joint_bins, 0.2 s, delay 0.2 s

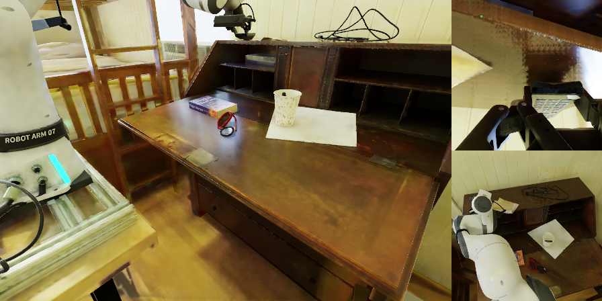R joints 3 43 9 -72 10 162 -20, 899 147 270, 68 24 -70, -33 94 0, 52. Camera -37 -623 299, 63 61 -49, 68 -73 -3

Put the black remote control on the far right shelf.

128 127 128 128 128 127 128 33
